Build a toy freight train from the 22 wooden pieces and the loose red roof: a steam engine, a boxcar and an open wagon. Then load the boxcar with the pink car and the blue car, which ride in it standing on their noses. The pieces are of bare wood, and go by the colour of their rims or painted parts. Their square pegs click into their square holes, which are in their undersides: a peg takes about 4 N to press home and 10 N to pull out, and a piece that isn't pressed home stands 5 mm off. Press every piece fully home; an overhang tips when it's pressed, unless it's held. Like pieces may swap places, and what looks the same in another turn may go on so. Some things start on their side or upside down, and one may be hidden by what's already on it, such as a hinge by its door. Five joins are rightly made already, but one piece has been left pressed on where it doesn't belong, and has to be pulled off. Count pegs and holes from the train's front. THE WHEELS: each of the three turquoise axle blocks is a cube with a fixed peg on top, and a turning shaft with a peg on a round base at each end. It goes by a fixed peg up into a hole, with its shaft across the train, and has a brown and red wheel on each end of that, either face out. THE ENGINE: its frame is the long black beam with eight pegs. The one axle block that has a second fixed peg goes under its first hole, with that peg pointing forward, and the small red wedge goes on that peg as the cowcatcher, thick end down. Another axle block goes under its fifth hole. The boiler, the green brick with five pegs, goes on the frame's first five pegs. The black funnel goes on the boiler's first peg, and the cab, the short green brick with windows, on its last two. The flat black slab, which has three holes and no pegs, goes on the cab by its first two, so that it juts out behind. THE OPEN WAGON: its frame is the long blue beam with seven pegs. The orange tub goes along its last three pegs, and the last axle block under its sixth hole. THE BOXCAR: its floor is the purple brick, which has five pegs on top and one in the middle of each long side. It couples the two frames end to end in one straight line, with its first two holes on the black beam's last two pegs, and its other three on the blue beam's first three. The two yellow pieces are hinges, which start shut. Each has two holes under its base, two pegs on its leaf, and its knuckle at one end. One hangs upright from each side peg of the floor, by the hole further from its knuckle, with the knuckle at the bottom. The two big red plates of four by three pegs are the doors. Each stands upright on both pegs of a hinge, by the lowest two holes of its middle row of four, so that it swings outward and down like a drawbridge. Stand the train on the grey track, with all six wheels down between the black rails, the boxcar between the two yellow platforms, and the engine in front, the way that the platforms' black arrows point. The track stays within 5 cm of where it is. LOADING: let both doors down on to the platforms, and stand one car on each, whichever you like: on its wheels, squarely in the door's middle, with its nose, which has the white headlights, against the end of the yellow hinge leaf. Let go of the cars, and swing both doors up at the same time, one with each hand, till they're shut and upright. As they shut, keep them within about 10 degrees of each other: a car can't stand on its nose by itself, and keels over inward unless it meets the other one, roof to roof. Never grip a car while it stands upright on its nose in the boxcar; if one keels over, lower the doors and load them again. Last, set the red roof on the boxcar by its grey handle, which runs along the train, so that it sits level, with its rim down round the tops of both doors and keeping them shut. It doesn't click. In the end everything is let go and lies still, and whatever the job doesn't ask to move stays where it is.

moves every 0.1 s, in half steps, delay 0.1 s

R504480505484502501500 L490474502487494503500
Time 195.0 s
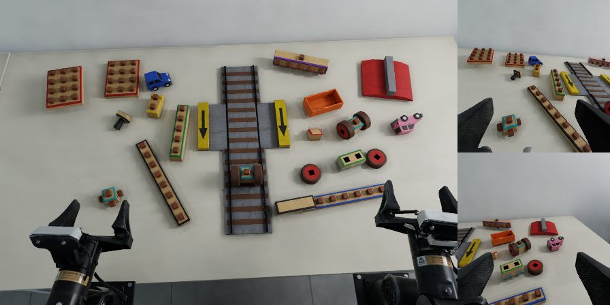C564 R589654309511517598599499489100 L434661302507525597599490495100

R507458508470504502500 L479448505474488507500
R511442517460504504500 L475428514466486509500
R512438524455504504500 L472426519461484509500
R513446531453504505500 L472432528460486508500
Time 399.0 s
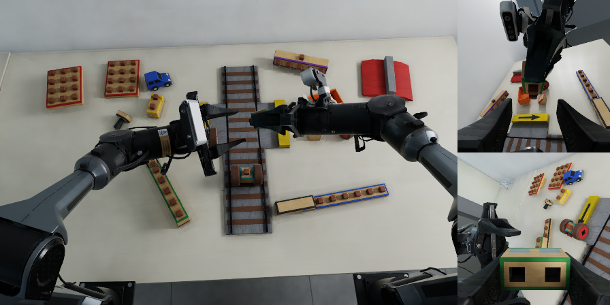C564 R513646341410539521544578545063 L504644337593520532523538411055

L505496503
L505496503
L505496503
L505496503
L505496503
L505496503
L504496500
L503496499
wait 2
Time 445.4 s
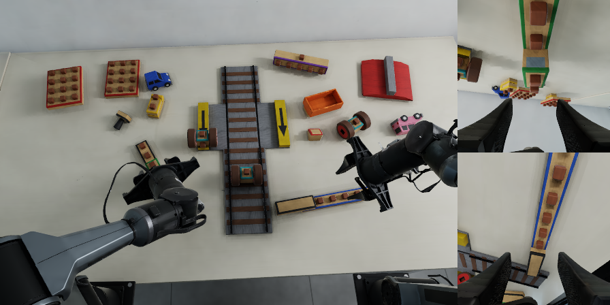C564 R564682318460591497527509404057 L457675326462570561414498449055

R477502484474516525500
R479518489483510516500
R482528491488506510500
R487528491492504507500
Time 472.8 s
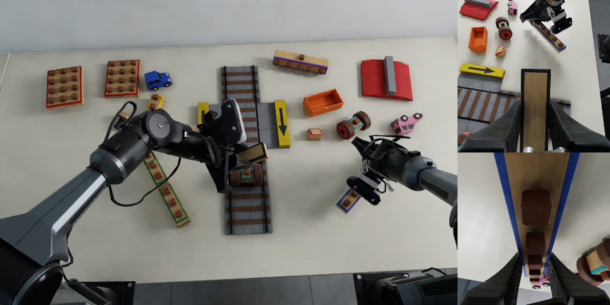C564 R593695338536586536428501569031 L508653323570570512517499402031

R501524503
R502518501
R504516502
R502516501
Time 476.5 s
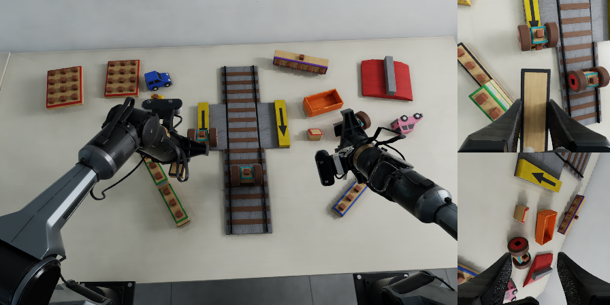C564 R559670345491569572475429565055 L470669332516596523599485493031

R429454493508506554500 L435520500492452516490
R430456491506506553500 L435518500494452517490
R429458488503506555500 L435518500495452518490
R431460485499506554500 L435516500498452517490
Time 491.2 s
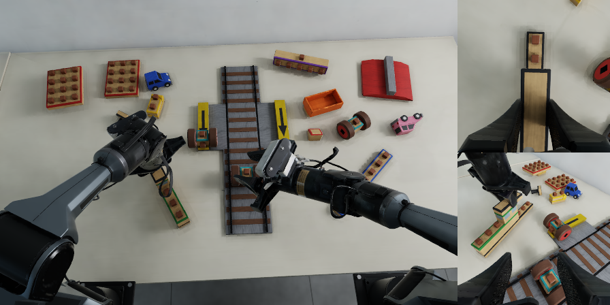C564 R505665322423550539545500589055 L453682333486596524586500550043

R500550439502458496500 L500500500503502499520
R504562428500454496500
R506554431497458496500
R508546437496464498500
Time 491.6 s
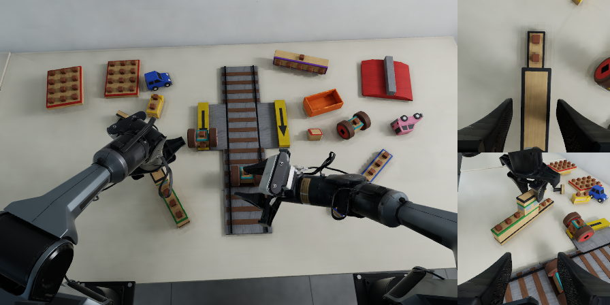C564 R504671313416550522525498597055 L453682333486596523586501550054

R508532459496478500500 L503468495
R507522477496490498500 L507440490
R507516490 L510418485
R506516497 L507440486
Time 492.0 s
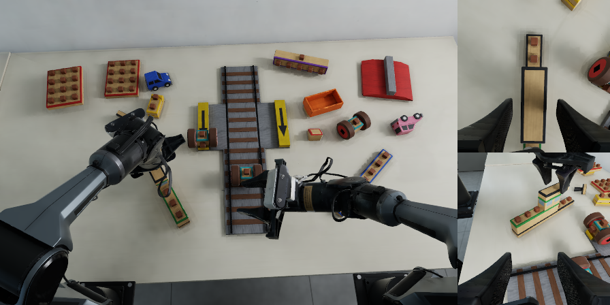C564 R505673308414549514515498599055 L453675332486595526587499550054

R506516497 L520462465500500496500
R506516497 L534480443502500492500
R506516497 L545484431505498491500
R506516497 L541510429498496495500
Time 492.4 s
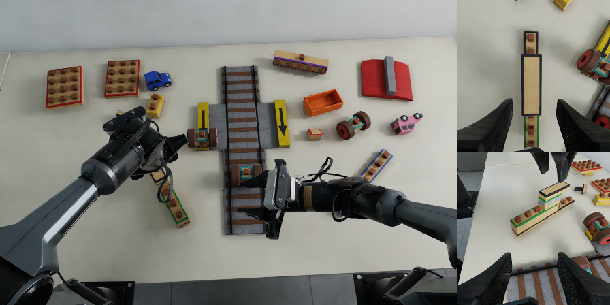C564 R505674308414550514515498599055 L458669326489595529588495548054

R506514497 L536534431493496501500
R505508498 L528548433489496503500
L517536455492496503500
L507540479495496502500
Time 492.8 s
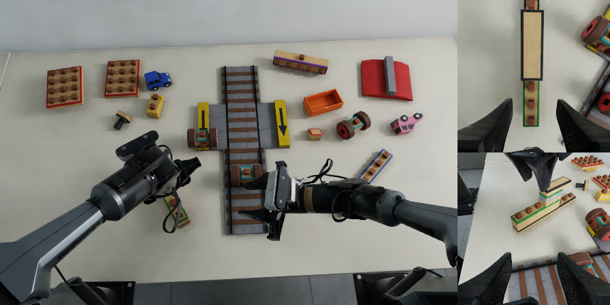C564 R505675308415551514515499599055 L463675314488596524587498550054

L502546496
L500550500
L499546502499500502500
L501536503
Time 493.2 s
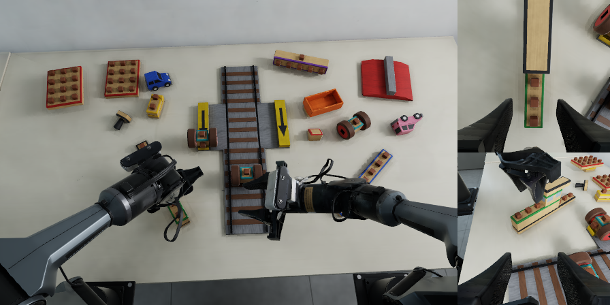C564 R505675308415551514515499599055 L464682314488597523586499551054

L500530504
L498526504
L498526504
L495524504
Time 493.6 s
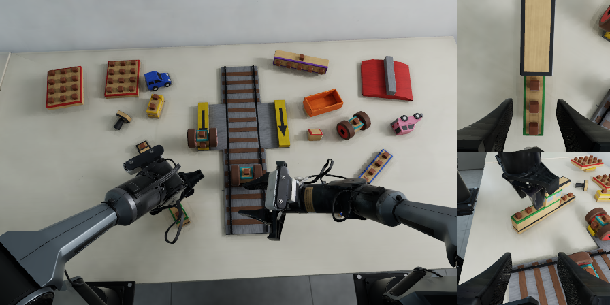C564 R505675308415551514515499599055 L464685314488597523587499550054

L495524504
L495524504
L496518503
L496512503
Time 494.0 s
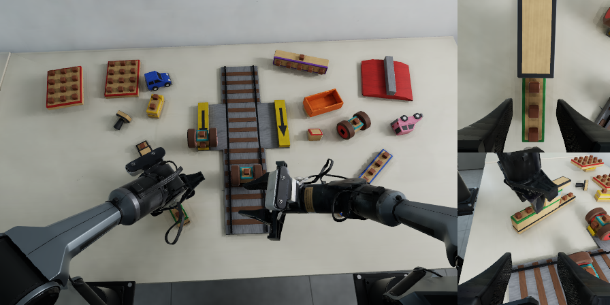C564 R506675308415551514515499599055 L464688314488596524587498550054

L495508502
L495508502
L495506502
L495506502
L495506502
L495506502
L495506502
L495506502
L497506501
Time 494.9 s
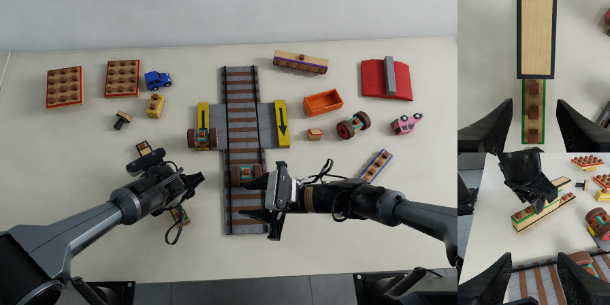C564 R506675308415551514515499599055 L464688314488596523587499550054

L497504501
hold
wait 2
L498518504
L497534505
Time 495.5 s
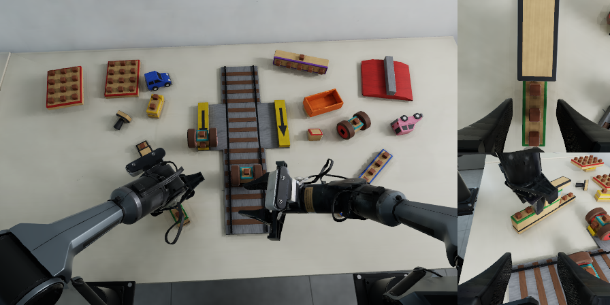C564 R506675308415551514515499599055 L463690315487596523587499550054

L497540505
L498526504
L501520503
L501518503
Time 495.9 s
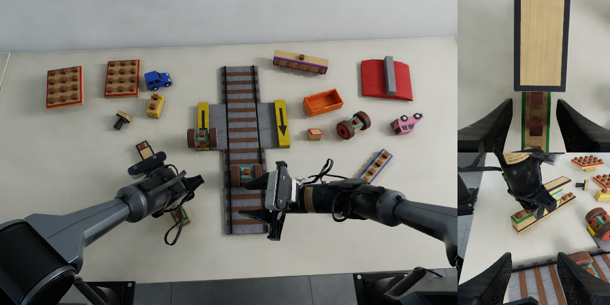C564 R506675308415551514515499599055 L463695315487596523587499550054

L501520503
L499520502
L499518502
L499518502
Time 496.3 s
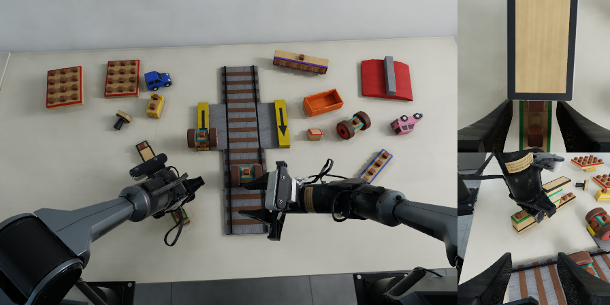C564 R506675308415551514515499599055 L463698315487596523587499550054

L499516502
L499510502
L499504502
hold
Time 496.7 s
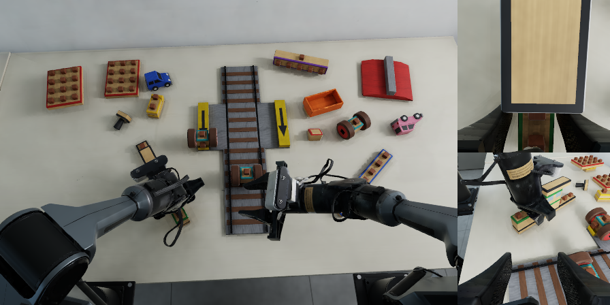C564 R506675308415551514515499599055 L463700316487596523587499550054

hold
hold
L500500500500498500460
L500500500500498500460
L500500500500500500460
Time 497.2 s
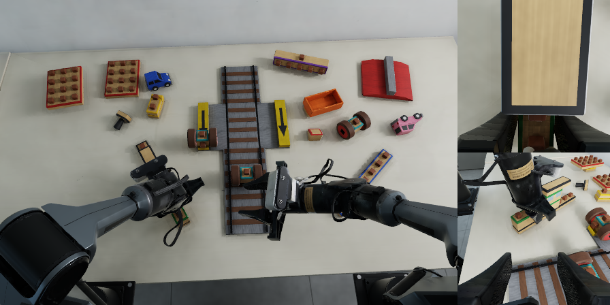C564 R506675308415551514515499599055 L462700316487596523586499550031

L500500500500500500469
L500500500500500500469
L500500500500500500469
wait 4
R496498516501508503500 L503470504
R494496533501518503500 L505442507
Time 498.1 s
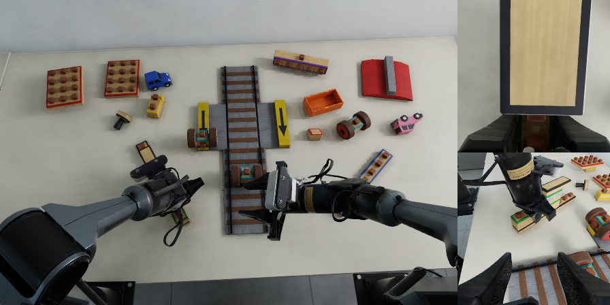C564 R505675309415550515517500598055 L462699316487596523586499550031

R492494546503526504500 L508416511503502499490
R492494537504520502500 L507430508
R495496536504520500500 L517438524505506496490
R495496540503522499500 L527440543507510495490
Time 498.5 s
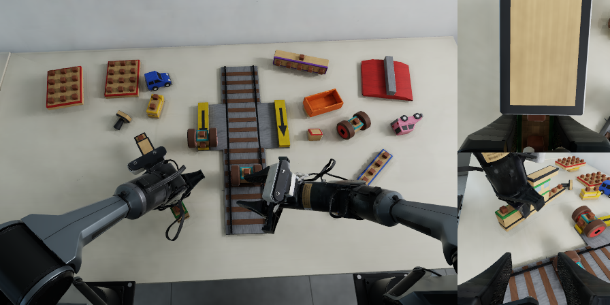C564 R505675314417549526529500596055 L464690319488596525587498549031

R496496547503526499500 L536432557509514491490
R497496537503520499500 L528448542508510493490
R500498531501518498500 L527452543506512497490
R500498531499520497500 L527448548505512498490
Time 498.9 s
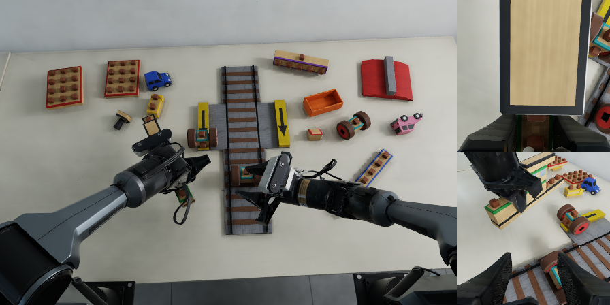C564 R506675320421549535541500591055 L468682326492595529590494544031

R500500534499522497500 L534440560506516497490
R498500526499516497500 L526452545506512497490
R496498516501510498500 L525454547506514497490
R496496507 L529452553504516497490
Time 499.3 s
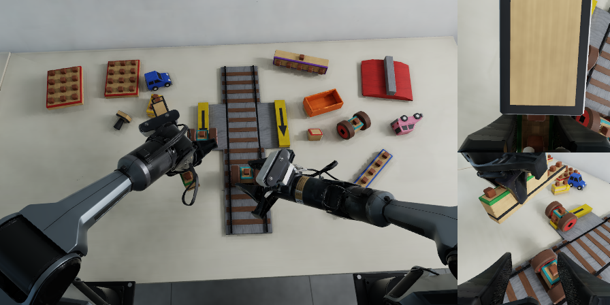C564 R506676323424551541548501588055 L472677334495595532592492538031

R495494504 L533444567505518498490
R495496504 L527454548505514498490
R494496503 L525460551503516499490
R495494502 L527466561502520501490
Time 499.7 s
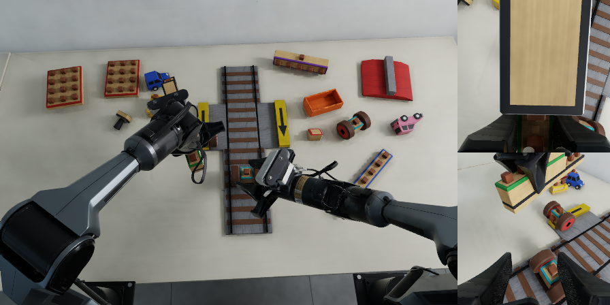C564 R506676323425551542549501587055 L476671344497594533595492530031

R495494502 L531464575501524503490
R495496502 L524468553502518501490
R494494503 L523480555499518502490
R495494502 L523492564496522503490
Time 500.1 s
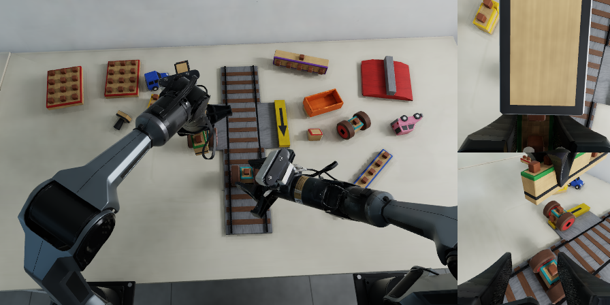C564 R506676323425551542549501587055 L480670355498595532598495520031

R495494502 L525496574496526503490
R495494502 L518492552499520502490
R495494502 L515498541499516502490
R495494502 L512504533497514501490
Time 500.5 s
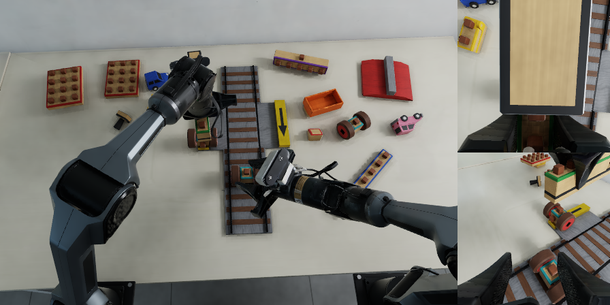C564 R506676323425551542549501587055 L482674364498596529599499510031

R496494503 L512508533498512499490
R496494503 L509504530498512499490
R498496504 L510496523499510497490
R499496502 L508492515502506496490
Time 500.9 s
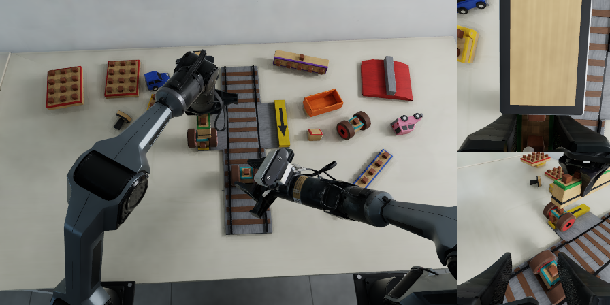C564 R506676324425551542549500587055 L482679368498597526600501506031

L506490510505504496490
L504490509505504496490
L503492511505504496490
L503494511505502494490
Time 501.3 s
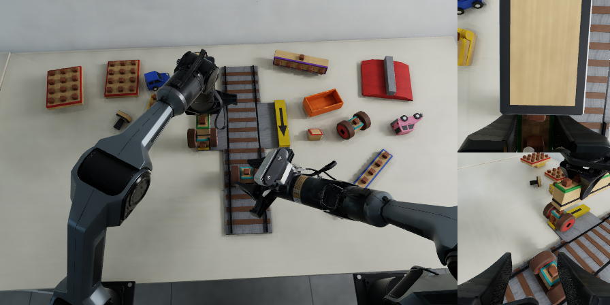C564 R506676324425551542549500587055 L481681368497597525600502505031

L503496511505502494490
L506490510507502495490
L509484509507502495490
L511480510507502495490
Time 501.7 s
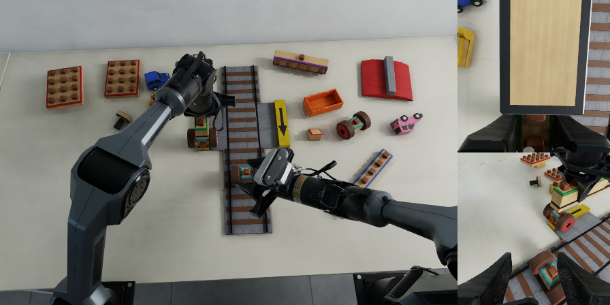C564 R506676324425551542549500587055 L481683368497597524600501505031

L512478508507502495490
L512478508507502495490
L512478508505502494490
L512478508505504494490
L512478508507504495490
L512476508507502495490
L512476508507502495490
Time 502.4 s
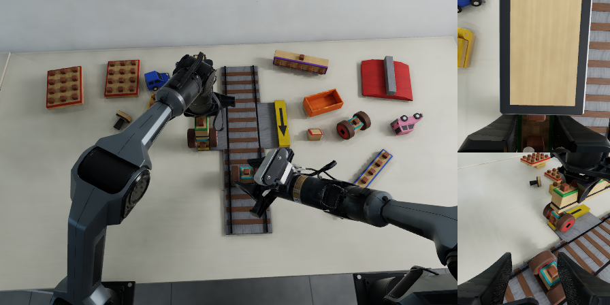C564 R506675324425551542549500587055 L481683369498597525600501505031

L512476508505502494490
L512476508505502494490
L512476508507502495490
L510474507507502495490
L510474507507502495490
L512474508507502495490
L512474508507502495490
L512474508507502495490
L512474508507502495490
L512474508507502495490
L510476507505502494490
L510478507505502496490
L506482505
L505488503
L502492501
